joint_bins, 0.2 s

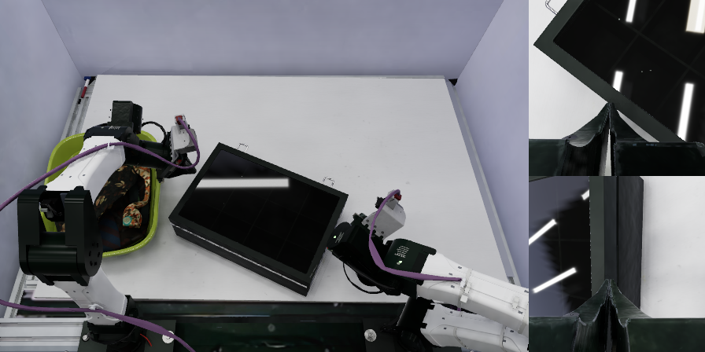R joints 58 52 33 -38 39 84, 189 -149 117, 76 3 -65, -39 -78 -49, 0. L joints -2 97 69 -41 54 70, 356 178 133, 20 -81 -55, -98 -18 -9, 0. Camera -162 12 949, 52 0 -85, -1 -100 0

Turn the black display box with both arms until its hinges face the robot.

127 127 128 129 127 125 2 127 128 128 129 128 127 0
